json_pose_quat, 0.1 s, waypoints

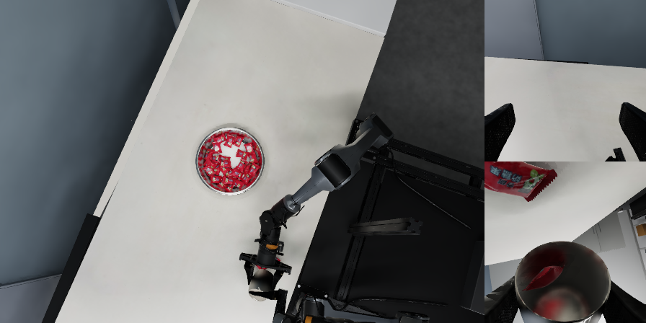R 168 272 85, -19 89 -42, -97 -9 24, 69. L 190 335 339, 92 12 -37, 13 -99 -1, 100. Camera 282 164 1463, 6 -16 -98, -93 -35 0
{"right": {"position": [0.168, 0.272, 0.085], "rotation": [0.282, -0.578, 0.611, 0.461], "gripper": 0.069}, "left": {"position": [0.190, 0.335, 0.339], "rotation": [0.038, -0.826, -0.052, -0.559], "gripper": 0.100}}

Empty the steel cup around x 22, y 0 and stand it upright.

{"right": {"position": [0.159, 0.271, 0.091], "rotation": [0.271, -0.633, 0.526, 0.498], "gripper": 0.059}, "left": {"rotation": [0.040, -0.825, -0.049, -0.561]}}
